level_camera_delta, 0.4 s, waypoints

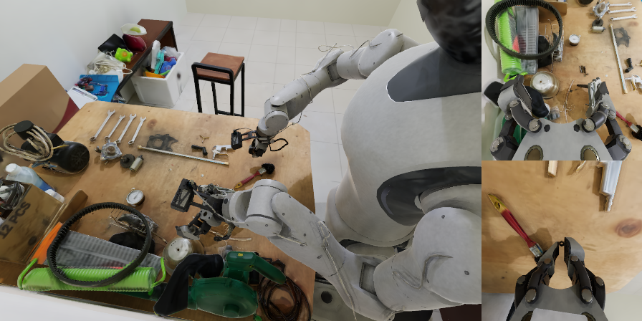R 59 764 562, -25 97 -1, -2 0 100, 9. L -141 584 241, -80 56 20, 24 -1 97, 120. Camera 812, 0 82 57, 100 0 0

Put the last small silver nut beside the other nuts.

R375496437449506497491 L500500500500500500501
